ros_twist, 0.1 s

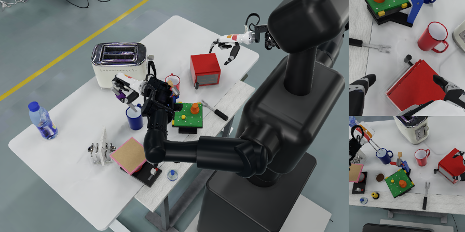R 404 -278 199, 19 64 -74, 97 1 26, 80, tips -15 81 203, -18 183 213, -23 117 143, -43 121 142, -62 127 142. L 566 181 223, 36 52 -77, 86 -50 6, 19, tips 1 126 182, 6 172 183, 14 135 130, 34 139 128, 53 146 128. Camera -84 644 1135, 37 -46 -81, -78 -63 0

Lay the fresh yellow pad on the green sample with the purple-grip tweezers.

right_twist: {linear: {x: 0.000, y: 0.000, z: 0.000}, angular: {x: 0.00, y: 0.00, z: 0.00}}
right_gripper: {position: 0.085}
right_thumb: {thumb_x: 0.000, thumb_y: 0.000, thumb_z: 0.000}
right_index: {index_x: 0.000, index_y: 0.000, index_z: 0.000}
right_middle: {middle_x: 0.000, middle_y: 0.000, middle_z: 0.000}
right_ring: {ring_x: 0.000, ring_y: 0.000, ring_z: 0.000}
right_little: {little_x: 0.000, little_y: 0.000, little_z: 0.000}
left_twist: {linear: {x: -0.001, y: -0.012, z: -0.128}, angular: {x: 0.00, y: 0.00, z: 0.00}}
left_gripper: {position: 0.018}
left_thumb: {thumb_x: 0.000, thumb_y: 0.000, thumb_z: 0.000}
left_index: {index_x: 0.000, index_y: 0.000, index_z: 0.000}
left_middle: {middle_x: 0.000, middle_y: 0.000, middle_z: 0.000}
left_ring: {ring_x: 0.000, ring_y: 0.000, ring_z: 0.000}
left_little: {little_x: 0.000, little_y: 0.000, little_z: 0.000}
